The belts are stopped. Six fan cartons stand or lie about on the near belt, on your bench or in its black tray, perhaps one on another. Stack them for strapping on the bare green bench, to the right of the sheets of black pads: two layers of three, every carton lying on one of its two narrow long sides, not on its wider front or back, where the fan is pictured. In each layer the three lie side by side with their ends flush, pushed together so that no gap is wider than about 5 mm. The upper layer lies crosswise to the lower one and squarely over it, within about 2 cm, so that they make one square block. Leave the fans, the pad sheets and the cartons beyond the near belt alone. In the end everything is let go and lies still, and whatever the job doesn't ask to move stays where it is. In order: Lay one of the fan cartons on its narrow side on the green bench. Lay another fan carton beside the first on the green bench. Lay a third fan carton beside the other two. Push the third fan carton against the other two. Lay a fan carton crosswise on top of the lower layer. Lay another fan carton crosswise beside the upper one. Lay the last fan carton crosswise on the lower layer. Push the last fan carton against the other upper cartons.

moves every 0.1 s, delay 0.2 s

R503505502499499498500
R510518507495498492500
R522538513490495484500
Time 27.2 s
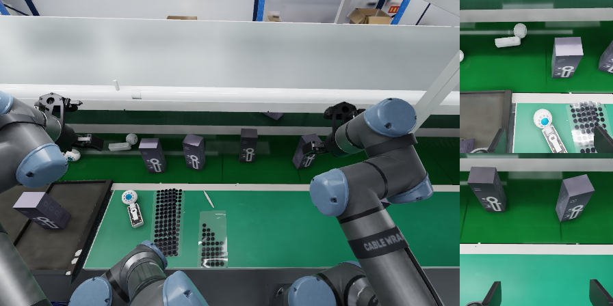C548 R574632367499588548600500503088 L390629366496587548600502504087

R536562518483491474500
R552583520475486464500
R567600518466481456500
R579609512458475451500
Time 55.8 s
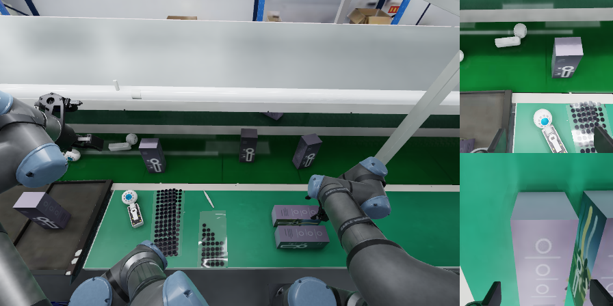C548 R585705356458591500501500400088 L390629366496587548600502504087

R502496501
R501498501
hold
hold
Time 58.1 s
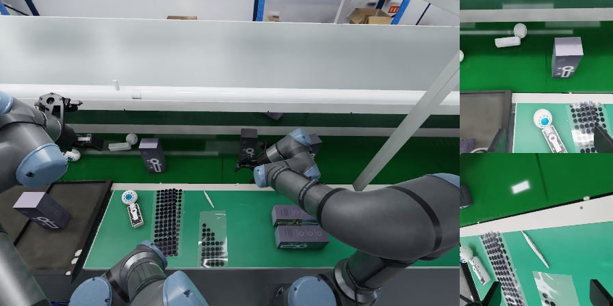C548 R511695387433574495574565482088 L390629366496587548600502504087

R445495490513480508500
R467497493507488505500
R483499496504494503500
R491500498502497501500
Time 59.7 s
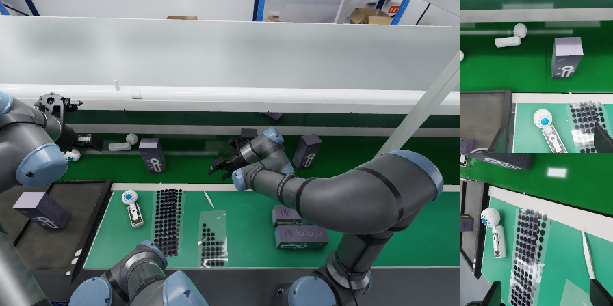C548 R484693387426567487563574524088 L390629366496587548600502504087

R415499579546470515500
R406504581551468517500
R402509578554467517500
R402515571555468518500
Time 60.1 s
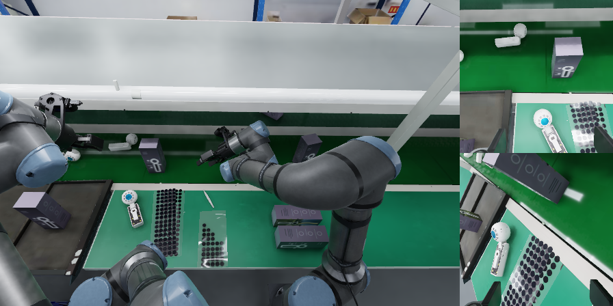C548 R468692403422562491547568557088 L390629366496587548600502504087

R405520561555470517500
R413523551552472516500
R424524539546476514500
R438522529539480512500
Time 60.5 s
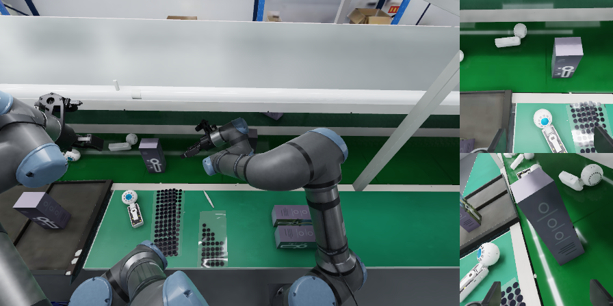C548 R444695421415552495519539590088 L390629366496587548600502504087

R455518519529486509500
R471512511519491506500
R483507506511495503500
R491504503505497501500
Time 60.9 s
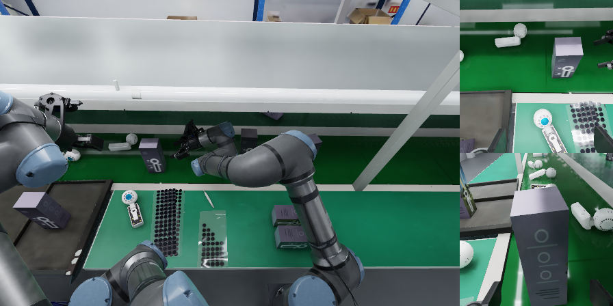C548 R428700428410544496499507600088 L390629366496587548600502504087

R496502502
R498501501
hold
hold
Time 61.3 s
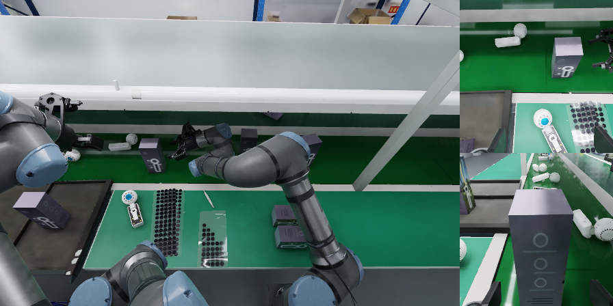C548 R425701429410542496496500600088 L390629366496587548600502504087

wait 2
R495502499
R491503498
R486504498
R483505498
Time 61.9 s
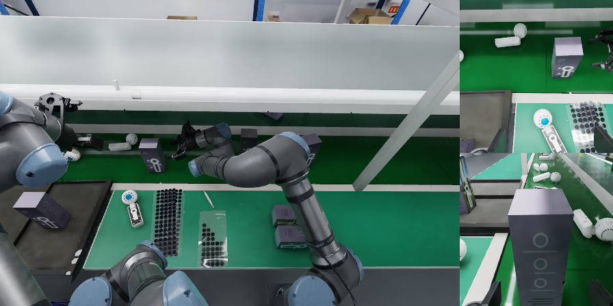C548 R425701429410543496495500600088 L390629366496587548600502504087

R482506498
R481506498
R481507499
R481507499
